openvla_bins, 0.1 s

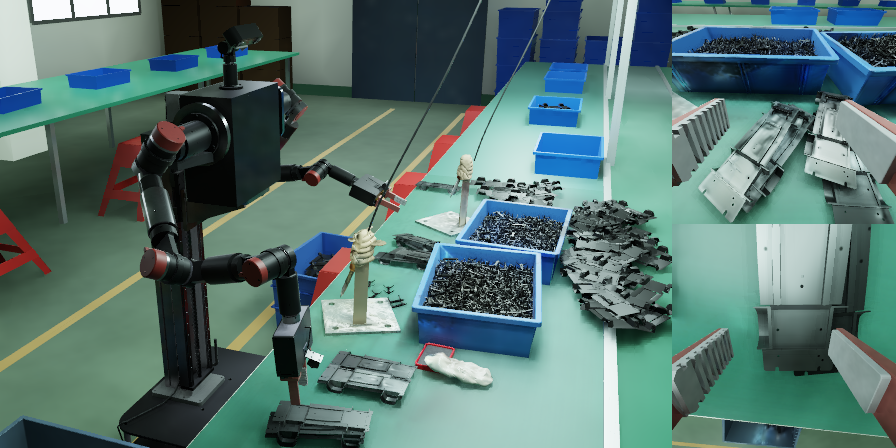R -76 342 1437, 8 94 32, -17 33 -93, 64. L 210 -63 2313, 87 46 -20, -37 31 -88, 70. Camera 894, 0 -94 -34

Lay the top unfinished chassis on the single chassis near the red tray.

126 130 126 128 128 128 234 128 128 128 128 128 128 255
